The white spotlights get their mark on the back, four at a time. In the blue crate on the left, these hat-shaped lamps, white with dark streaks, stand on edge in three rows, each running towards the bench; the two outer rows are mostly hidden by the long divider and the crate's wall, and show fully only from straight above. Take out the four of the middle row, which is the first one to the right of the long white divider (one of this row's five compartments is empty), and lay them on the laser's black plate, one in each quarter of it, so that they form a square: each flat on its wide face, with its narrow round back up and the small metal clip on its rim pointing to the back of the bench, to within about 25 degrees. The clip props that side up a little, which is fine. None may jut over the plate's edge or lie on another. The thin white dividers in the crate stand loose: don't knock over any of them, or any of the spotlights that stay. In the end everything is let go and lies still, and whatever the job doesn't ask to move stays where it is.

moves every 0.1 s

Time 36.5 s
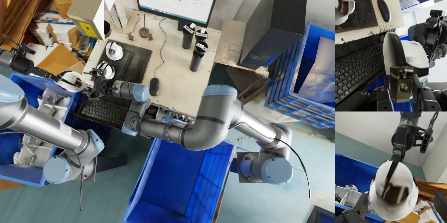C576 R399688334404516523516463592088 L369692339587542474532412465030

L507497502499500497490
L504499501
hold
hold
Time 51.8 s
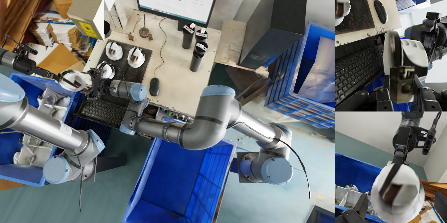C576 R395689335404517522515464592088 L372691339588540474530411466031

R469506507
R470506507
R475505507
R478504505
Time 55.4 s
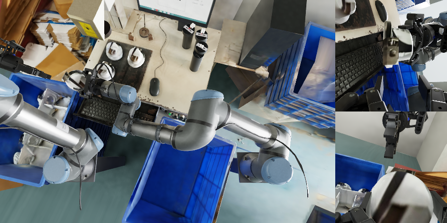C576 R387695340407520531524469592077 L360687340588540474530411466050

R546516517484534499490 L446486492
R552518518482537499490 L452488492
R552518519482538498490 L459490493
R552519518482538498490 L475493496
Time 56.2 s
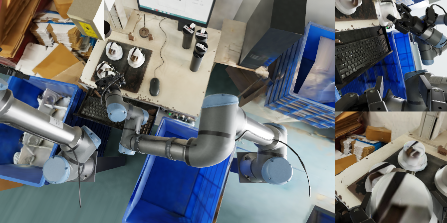C576 R426713354471554579593497536077 L338681337588540474530411466050

R547524521486535499490
R538526527490529500490
R532528529494525500490
R520529527498516501490
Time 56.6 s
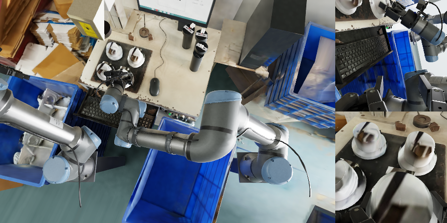C576 R438722362497563578600499505077 L338681337588540474530411466050

R515529523499512500490
R507522515500505500490
R504516511500503500490
R501509504
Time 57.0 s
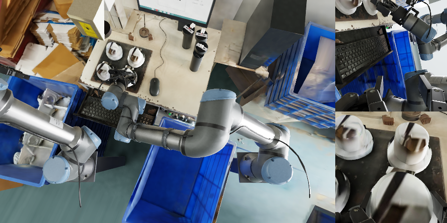C576 R442731368505564577600499494077 L338681337588540474530411466050

R501505503
hold
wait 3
R500501501
R500502501
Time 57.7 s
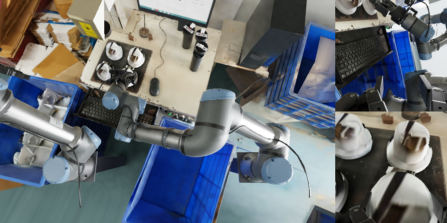C576 R442732369505564577600499494077 L338681337588540474530411466050

R500502500
R500502500
R500502500
R500502500
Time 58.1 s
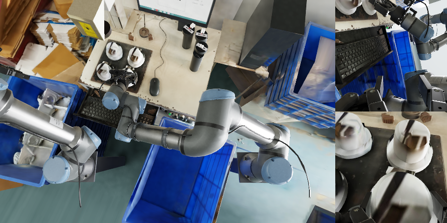C576 R442733369505564577600499494077 L338681337588540474530411466050

R500502500
R500503500
R500503500
R500502500
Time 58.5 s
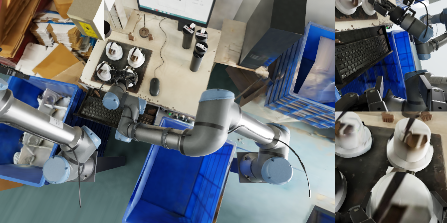C576 R442734369505564577600499494077 L338681337588540474530411466050

R500502500
R500502500
R500503500
R500502500
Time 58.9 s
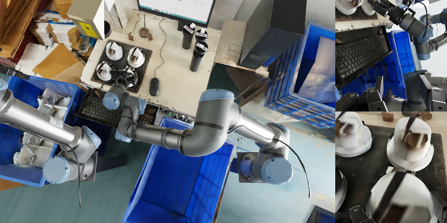C576 R442734369505564577600499494077 L338681337588540474530411466050

R500503500
R500500500
hold
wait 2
R500500500500500500514
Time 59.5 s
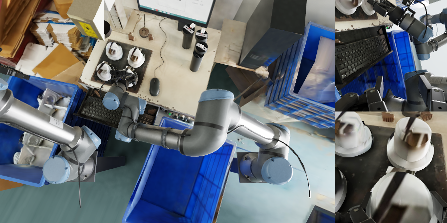C576 R442734369505563577600499494077 L338681337588540474530411466050

R500500500500500500511
R500500500500500500511
R500500500500500500508
hold
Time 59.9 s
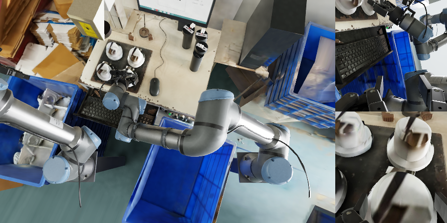C576 R442734369505564577600499494088 L338681337588540474530411466050

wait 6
R500499499
hold
R500492495
R499486490
R499475483
R498469478
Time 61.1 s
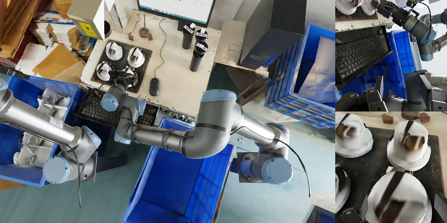C576 R442731366505564577600499494088 L338681337588540474530411466050

R499465472
R499466467
R501471461
R502473457
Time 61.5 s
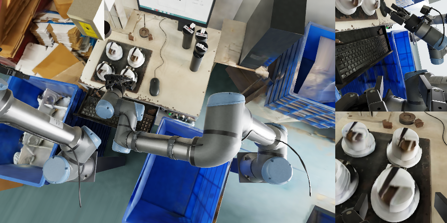C576 R442719355505564577600499494088 L338681337588540474530411466050

R503479459
R503481463
R502489476
R501492485
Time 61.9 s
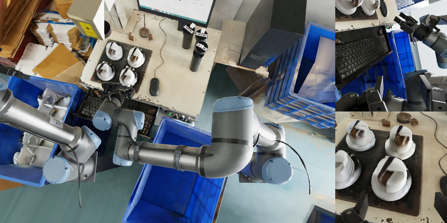C576 R443713342505564577600499494088 L338681337588540474530411466050

R500497495
R500497497
hold
hold
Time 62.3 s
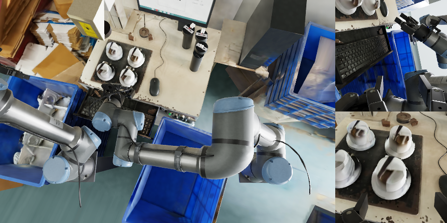C576 R443712341505564577600499494088 L338681337588540474530411466050

hold
hold
hold
hold
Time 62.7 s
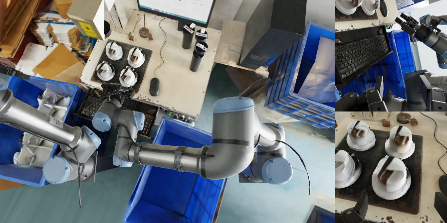C576 R443712341505564577600499494088 L338681337588540474530411466050

hold
hold
hold
hold
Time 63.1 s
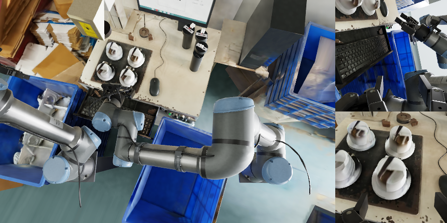C576 R443712341505564577600499494088 L338681337588540474530411466050

hold
hold
hold
hold
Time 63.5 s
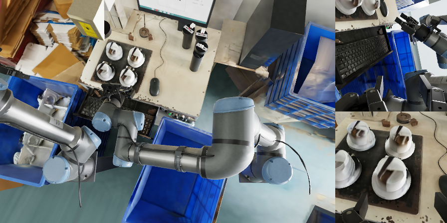C576 R443712341505564577600499494088 L338681337588540474530411466050

done
